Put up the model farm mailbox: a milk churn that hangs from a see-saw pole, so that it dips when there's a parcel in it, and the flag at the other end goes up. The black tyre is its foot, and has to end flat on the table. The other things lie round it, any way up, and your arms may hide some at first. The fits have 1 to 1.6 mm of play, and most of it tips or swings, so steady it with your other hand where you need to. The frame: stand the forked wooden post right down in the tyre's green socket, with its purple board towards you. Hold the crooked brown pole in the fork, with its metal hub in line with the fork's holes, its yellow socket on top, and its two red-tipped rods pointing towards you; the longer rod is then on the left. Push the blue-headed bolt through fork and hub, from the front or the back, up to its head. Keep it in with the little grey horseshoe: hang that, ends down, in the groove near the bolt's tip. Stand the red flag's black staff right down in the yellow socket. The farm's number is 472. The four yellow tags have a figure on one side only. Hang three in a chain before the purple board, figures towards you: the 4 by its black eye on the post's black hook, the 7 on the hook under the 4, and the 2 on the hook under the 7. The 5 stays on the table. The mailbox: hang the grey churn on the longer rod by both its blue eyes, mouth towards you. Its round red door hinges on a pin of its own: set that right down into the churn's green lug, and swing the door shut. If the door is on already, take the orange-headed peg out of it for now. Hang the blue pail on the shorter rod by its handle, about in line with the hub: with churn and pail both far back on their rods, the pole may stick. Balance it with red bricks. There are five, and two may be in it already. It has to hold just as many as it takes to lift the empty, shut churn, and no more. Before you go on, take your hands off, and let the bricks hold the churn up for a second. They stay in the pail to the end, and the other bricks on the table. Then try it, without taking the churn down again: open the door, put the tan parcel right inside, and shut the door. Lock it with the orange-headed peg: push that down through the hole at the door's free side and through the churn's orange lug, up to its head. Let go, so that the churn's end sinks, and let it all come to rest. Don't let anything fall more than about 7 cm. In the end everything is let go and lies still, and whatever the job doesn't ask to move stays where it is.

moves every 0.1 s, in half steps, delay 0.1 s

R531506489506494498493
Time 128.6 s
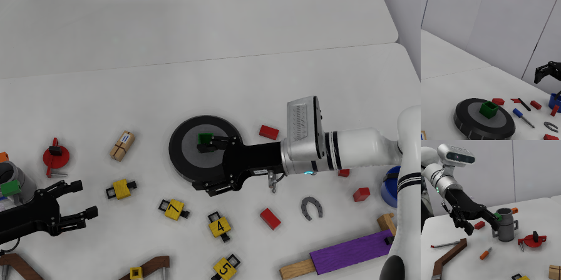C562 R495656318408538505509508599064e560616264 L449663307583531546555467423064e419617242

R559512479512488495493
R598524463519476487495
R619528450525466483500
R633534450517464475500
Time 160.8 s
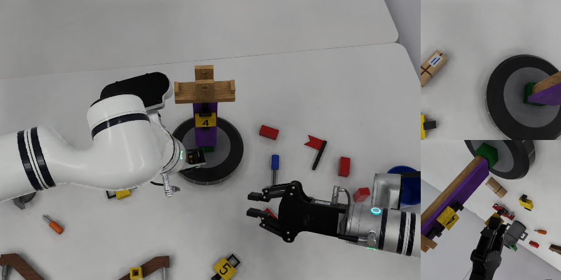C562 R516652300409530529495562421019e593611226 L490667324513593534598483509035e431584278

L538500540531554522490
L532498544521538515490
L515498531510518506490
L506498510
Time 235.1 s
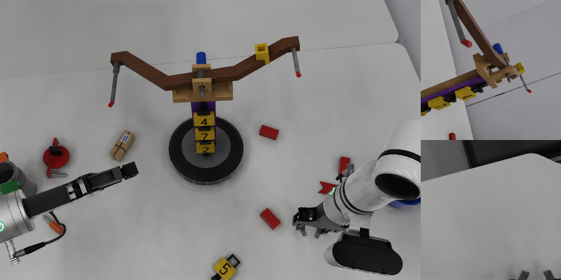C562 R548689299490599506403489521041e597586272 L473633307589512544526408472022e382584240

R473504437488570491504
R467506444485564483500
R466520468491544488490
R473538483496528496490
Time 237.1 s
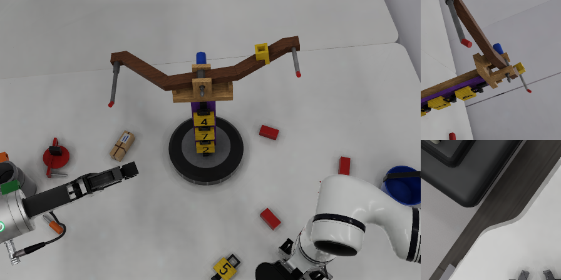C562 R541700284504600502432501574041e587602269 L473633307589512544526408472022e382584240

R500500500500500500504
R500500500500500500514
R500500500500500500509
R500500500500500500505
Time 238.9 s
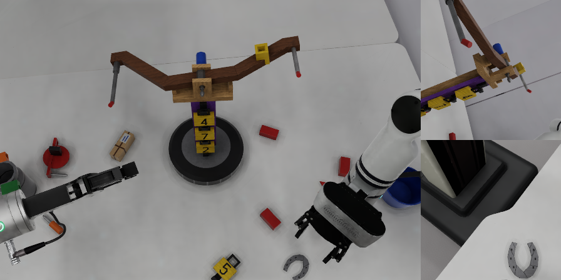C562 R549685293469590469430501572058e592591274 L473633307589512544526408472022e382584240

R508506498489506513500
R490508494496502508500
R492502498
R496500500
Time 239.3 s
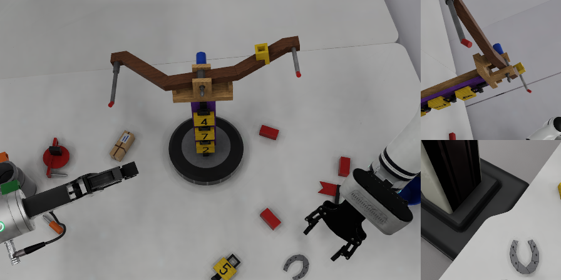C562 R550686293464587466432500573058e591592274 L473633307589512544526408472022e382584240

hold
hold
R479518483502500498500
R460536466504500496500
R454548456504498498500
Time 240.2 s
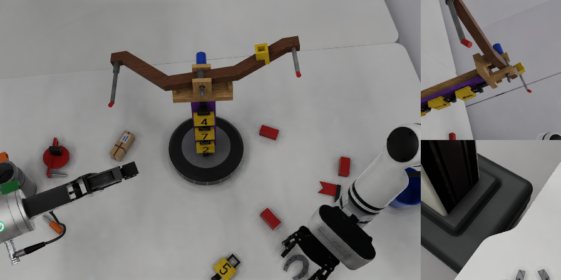C562 R541697284465588469432499574058e590599268 L473633307589512544526408472022e382584240

R498508494
R500502498502500500476
R500500500502500500476
R500500500500500500485
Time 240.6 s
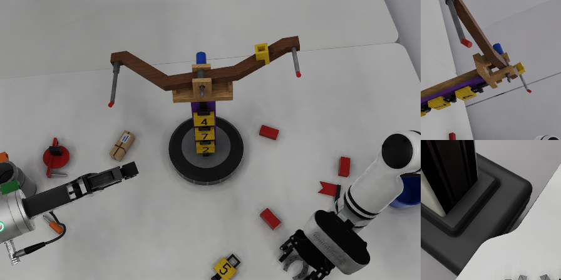C562 R540699284465588469432499574045e590600268 L473633307589512544526408472022e382584240

R500500500500500500493
R500500500500500500493
R500500500500500500493
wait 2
R500500500500500500504
hold
R502480500500500500490
R502458500
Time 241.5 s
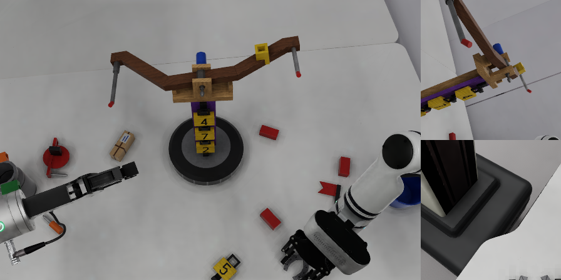C562 R540698284465588469432499574041e591599267 L473633307589512544526408472022e382584240

R494440508510498500504
R485434515520494501500
R468418532532488498500
R456404546542484494500
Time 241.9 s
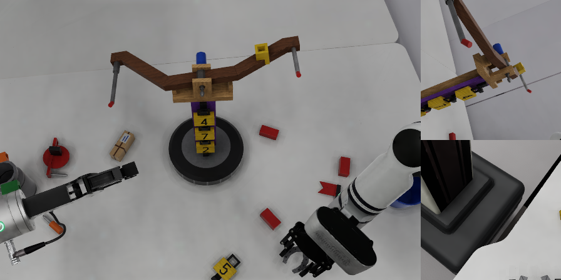C562 R537686286466591477431493572041e596594267 L473633307589512544526408472022e382584240

R443398559551478490500
R443404563551476484500
R441404569553472481500
R442404571553470477500
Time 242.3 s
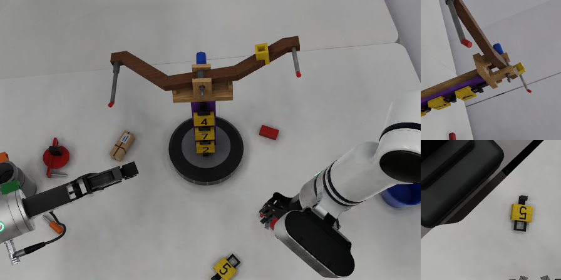C562 R527667298476597505421477557041e595584274 L473633307589512544526408472022e382584240

R444404573555468475500
R442402575557466475500
R442402577559468477500
R440404579559468479500
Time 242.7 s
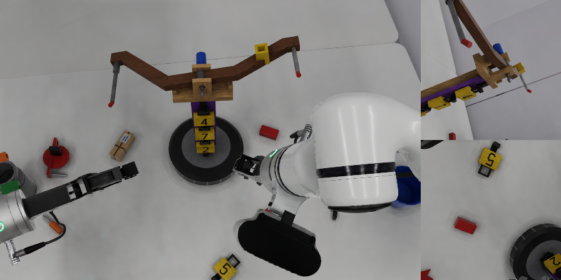C562 R517648313489591540408476530041e578575289 L473633307589512544526408472022e382584240

R436410579557470477500
R434414579555476477500
R432432575553480475500
R434450571552484470500
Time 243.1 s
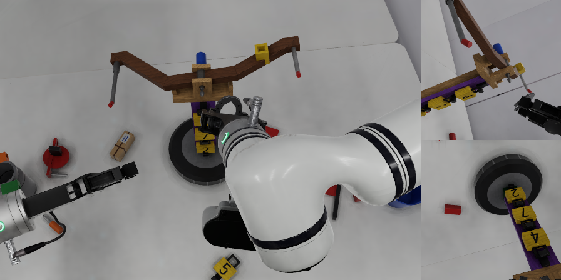C562 R504629333493566575401488502041e556568295 L473633307589512544526408472022e382584240

R452484546535490476500
R469508523523494483500
R490514508510498491500
R494504500
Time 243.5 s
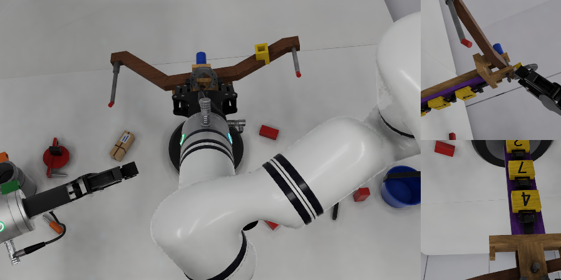C562 R498627339497552585400501496041e543568294 L473633307589512544526408472022e382584240

hold
hold
hold
R500512500504500500500
R500522500508500500500
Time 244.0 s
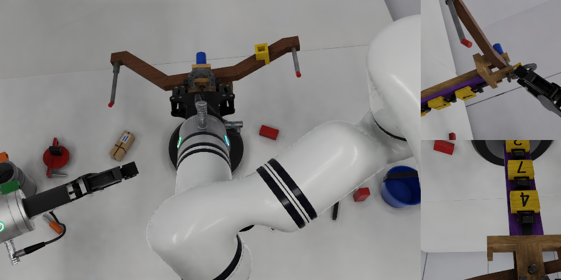C562 R497628340497550587400501496041e541570294 L473633307589512544526408472022e382584240

R502530498
R502530498
R500528498e506536494
R500528498e510538492
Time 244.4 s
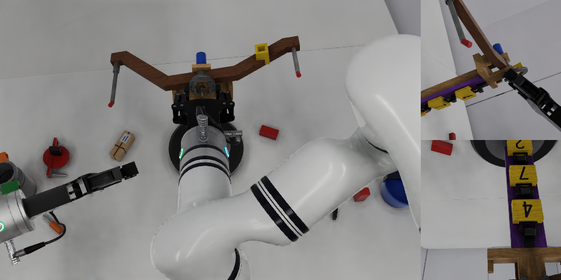C562 R497632340497547588400502496041e540573293 L473633307589512544526408472022e382584240

R504530496
R502530498
R500518498
R500508498e506514496
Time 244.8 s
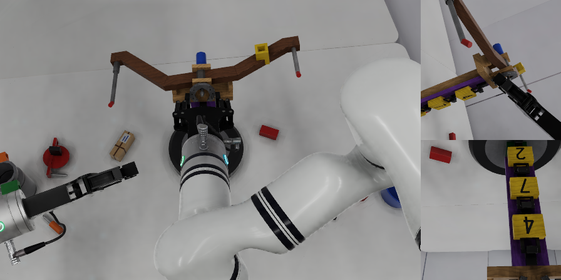C562 R497637340497548588400502496041e541578292 L473633307589512544526408472022e382584240

Re506510498
R502504498
hold
hold
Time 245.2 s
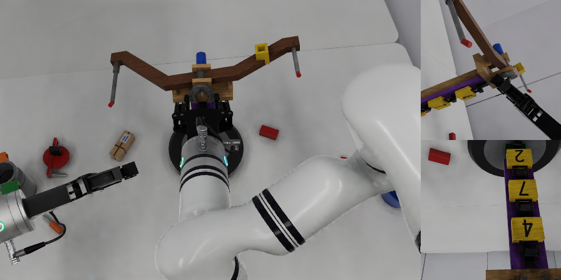C562 R497638339497548588400501496041e542580292 L473633307589512544526408472022e382584239

R502502500500500500514 L471506511495488486500
R502502500500500500509 L441514519491478474500
R501490480500500500505 L412522530482460455500
R500478462 L404518537477448439500
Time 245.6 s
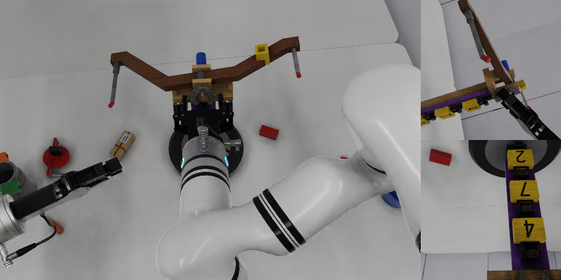C562 R498637338498547588400502497050e542580292 L462635312582499557512403481022e386592234

R494478452492492500500e502502500 L406518533471442433500
R494480454486486497500e516492507 L417512528469442432500
R497490470470474497500 L421512522467440432500e547554408
R495498484458462498500 L425518518465440432500e549544402
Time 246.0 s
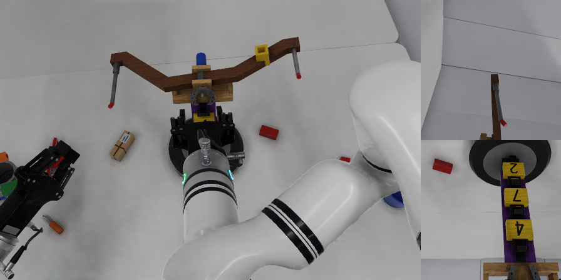C562 R496634329491555583401502487050e545578292 L445637318552484584475403497022e393605222

R504494500460460504500 L429526509461442430500
R508496506464462508500 L430530505459442430500
R511496511469466513500 L432534499457444430500
R513494511471470519500 L438540491455446430500
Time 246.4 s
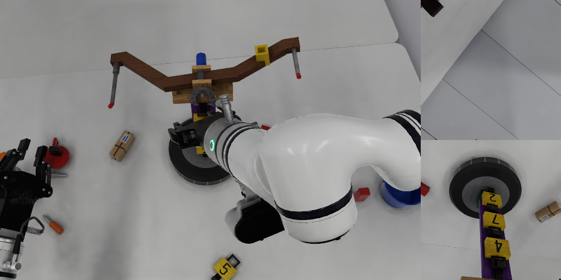C562 R494634327464576554411491454050e574563292 L428643321501499600429430500022e408612201

R516494509475474521500 L453540486461456440500e632522412
R515488511481478525500e574458456 L467536484469466446500e643520441
R514484507487482525500 L475534485472472455500
R514482509493488524500 L481524487476474455500
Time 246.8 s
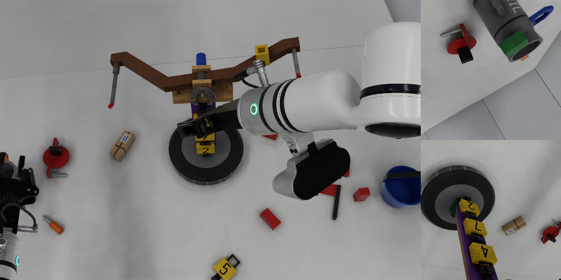C562 R496633327446576535424473440050e590557285 L419650319481524595412452494022e424615190

R510484504495490524500 L477534485470472456500
R512486503495492524500 L475542483464472458500
R514482503497492526500 L475546481460474458500e430506581
R512482499499492528500 L473550481458472458500e433502597
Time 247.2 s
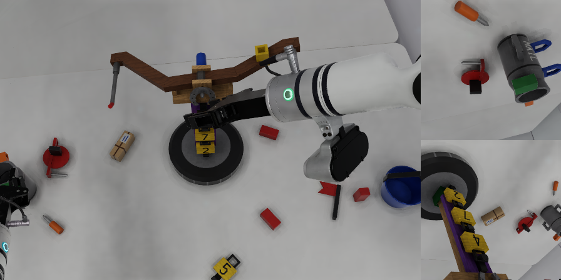C562 R497629328430566528437462432050e598561278 L413658315473552581404478482022e417616198

R514478493502490532500 L479556485454474462500
R516472491506486534500 L487558489454478462500
R523466487508488538500 L494552498463484470500
R523456483512486539500 L496544502475488481500
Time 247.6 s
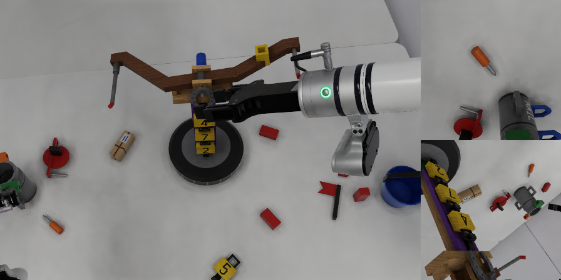C562 R500622328415547523455456423050e604577268 L408670311478581555406497467022e408616217

R521460483510488533500 L502524504486496491500
R517460487511492525500 L502506502
R508478492505496512500
R504496498
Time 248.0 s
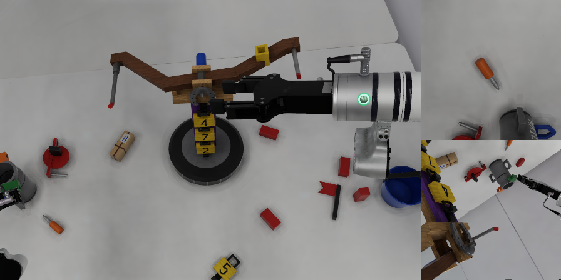C562 R504613325406527519470455416050e604589261 L408675311482587547407500464022e406615224

hold
hold
hold
L500532498
L502564494
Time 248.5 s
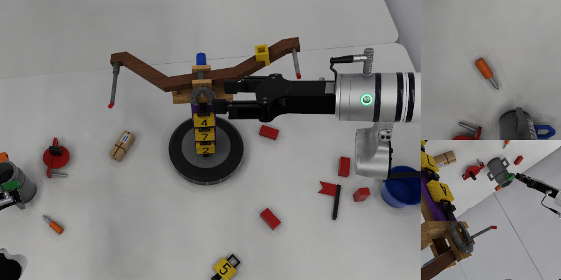C562 R504613325406527519470455416050e604590260 L408676312482586547407500465022e407616224

L498578502
L493572518
L493552524
L497538522
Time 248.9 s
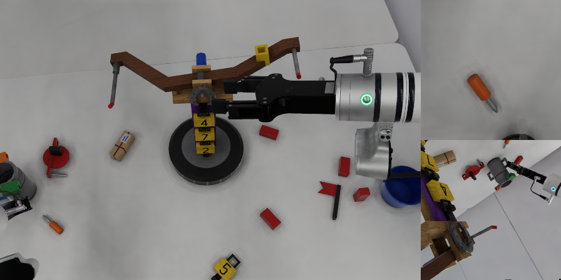C562 R504613325405527519470455416050e603590260 L406691313482587546407499464022e409617223

L499518514e493496512
L502504506e490494506
L498498502502500500478
L498500500500498500478
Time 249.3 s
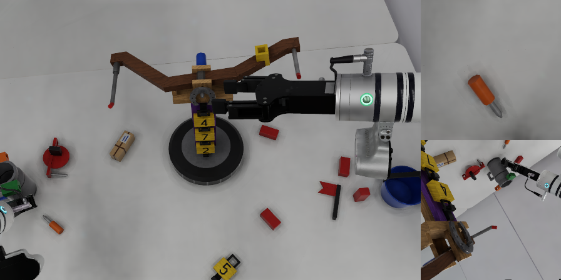C562 R504613325405527519470455416050e604590260 L406693315482587546407500464017e409617225

L500500500500498500489
L500500500500500500493
L500500500500500500493
L500500500500500500493
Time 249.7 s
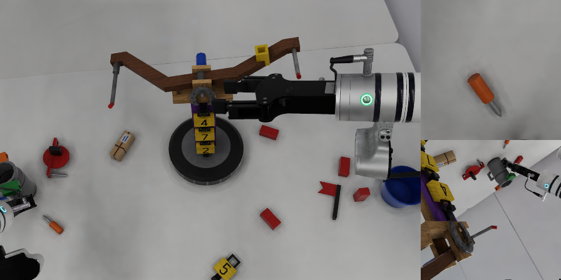C562 R504613325405527519470455416050e604590260 L406693315482587546407500464008e408616225

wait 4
L500478500
L500456500
L512428509511516515493
L525412515521532531493
L547414514528546549493
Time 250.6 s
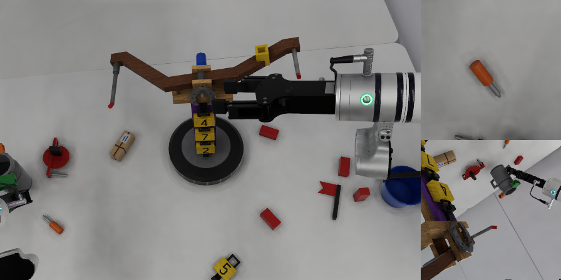C562 R504613325405527519470455416050e604590260 L408682316479583552404494471008e408616223

L557418517531552562493
L569432513531556564493e504500456
L563440513531558566493e490492461
L558450507533564566493
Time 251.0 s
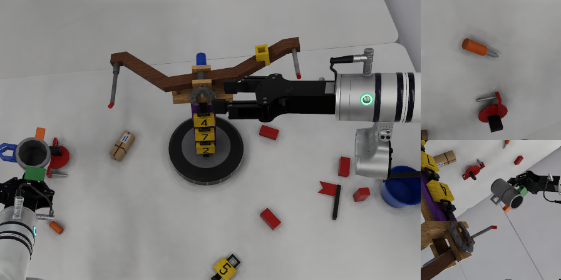C562 R504613325405527519470455416050e604590260 L422668319474559577410456504008e408616215

L556456501533564564493
L554464497531564560493
L554466499532564552493
L556466503536566550493
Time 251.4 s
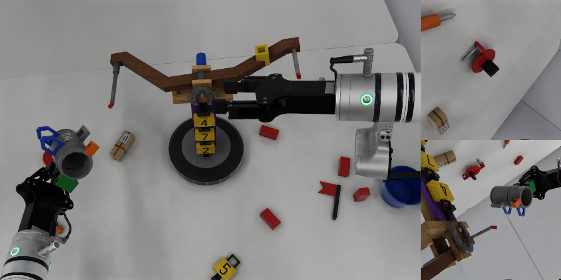C562 R504613325405527519470455416050e604590260 L436658319500528596447418523008e401611211

L562464509540568552493
L561460529542564552493
L556458547542560550493e476474591
L540466552532544538493e490484576
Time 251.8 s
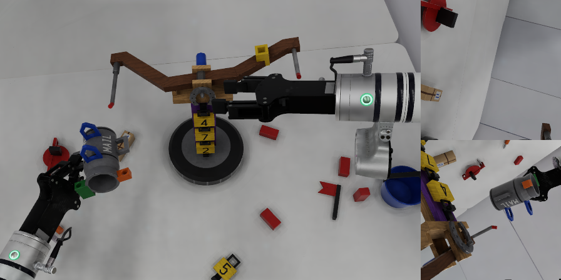C562 R504613325405527519470455416050e604590260 L447653322533510594482403517008e393605220

L524482547521528525493
L511490529509512512493
L505490512504504504493
L504496500
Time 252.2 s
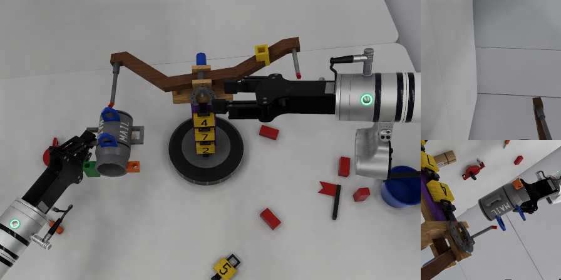C562 R504613325405527519470455416050e604590260 L451650330548505588500400506008e392603231

hold
L502496500
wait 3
L499500518
L498500536
L498500548
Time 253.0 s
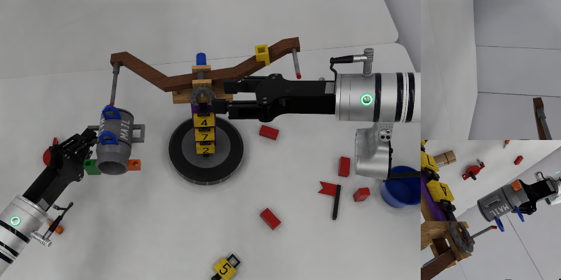C562 R504613325405527519470455416050e604590260 L451650332548505587499400506008e392603233

L499502552
L499504556
L501502556
L503500552e528510531
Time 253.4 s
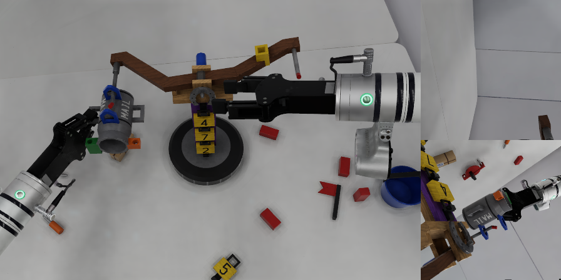C562 R504613325405527519470455416050e604590260 L450650343548506588499400507008e396603241

L504500546e529510527
L503514524
L504520506
L502514500
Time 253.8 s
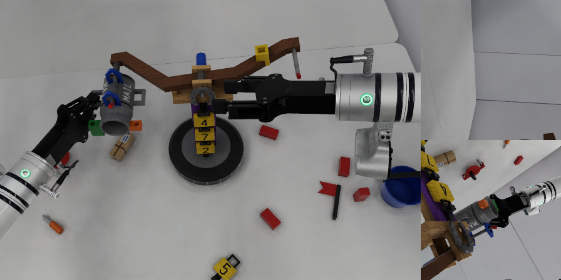C562 R504613325405527519470455416050e604590260 L450651349548505588499400506008e400605245

L502504500
hold
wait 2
L500502500502500502514
L500500500502500502509
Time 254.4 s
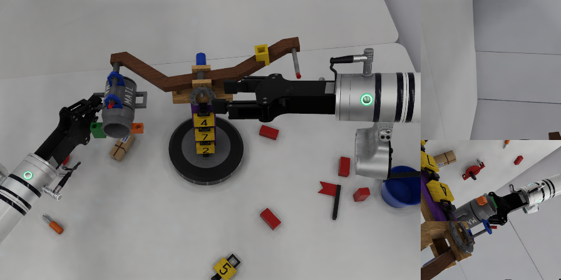C562 R504613325405527519470455416050e604590260 L451653349548505588500400506008e402605246

L500500500500500500506
hold
hold
hold
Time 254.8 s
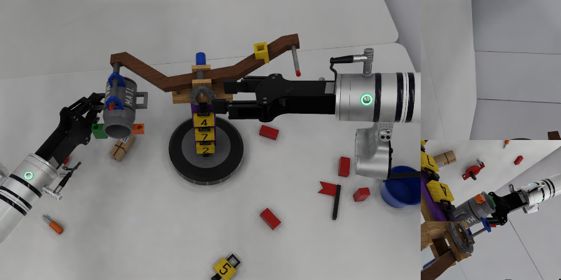C562 R504613325405527519470455416050e604590260 L451652349548505588500400506016e402606245

L489500481
L480500463
L468502452496494496500
L462504450492490494500
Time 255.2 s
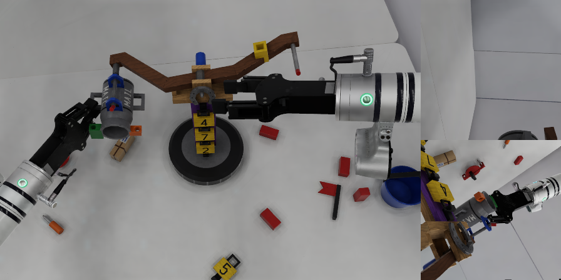C562 R504613325405527519470455416050e604590260 L449652345548504588499400505016e399605241

L448516457475472477521
L436526465460454460521
L449532473456450456514e514532385
L463532484458454458500e558554387
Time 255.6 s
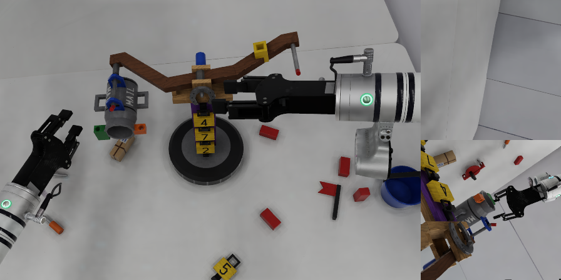C562 R504613325405527519470455416050e604590260 L437654338524516596475406522036e397607225

L483526489468466464500
L499522488475476469500
L498518492479476469500
L494512496479474469500
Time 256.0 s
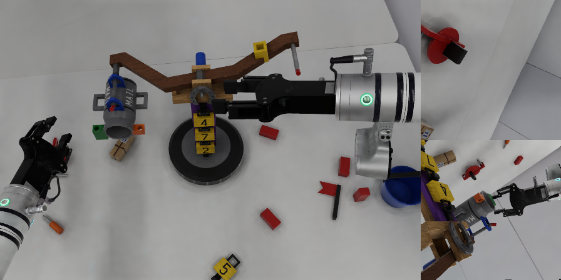C562 R504613325405527519470455416050e604590260 L434658337509531595452418531037e404614214

L484510497475470473500
L478508501472464469500
L480514499466458462500
L480516497460454458500
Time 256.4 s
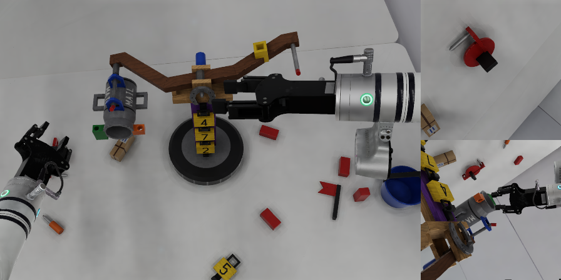C562 R504613325405527519470455416050e604590260 L429661336494550586427439530037e401611225

L480520501456450454500
L480528503452448452500
L483544513456452456500
L485554519460458460500
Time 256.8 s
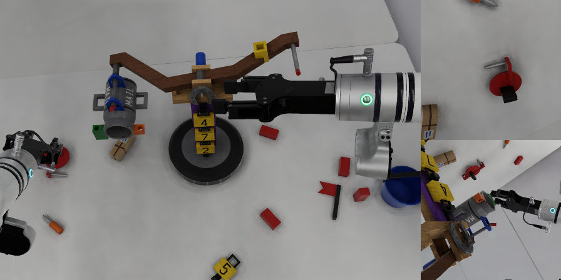C562 R504613325405527519470455416050e604590260 L423666336487575565405471514037e402609239

L491550520475472475500
L495536522489486487500
L504524510494496494500
L502506504
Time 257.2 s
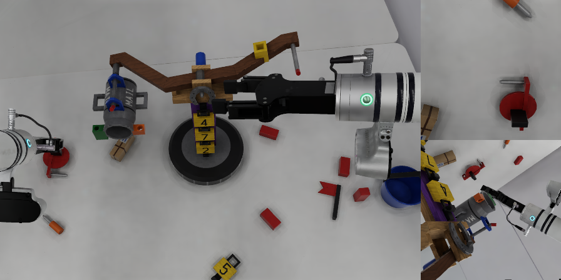C562 R504613325405527519470455416050e604590260 L420675340489586550401487500037e406606250

L504502500
hold
hold
L496534500
L492566504
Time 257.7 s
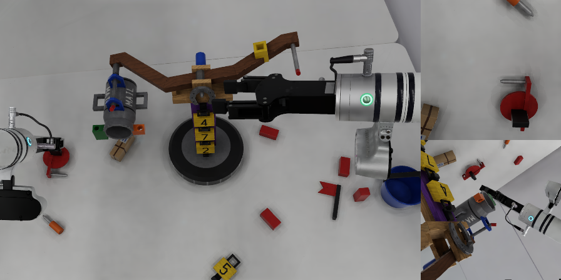C562 R504613325405527519470455416050e604590260 L421677341490586551401488501037e408606251

L490580506
L495574514
L499552518
L501536518
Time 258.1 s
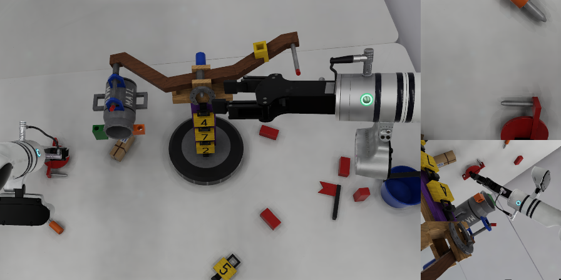C562 R504613325405527519470455416050e604590260 L418692343489586550401488500037e411608252

L501516512
L504504504
L504500502500500500474
L500500500500500500474
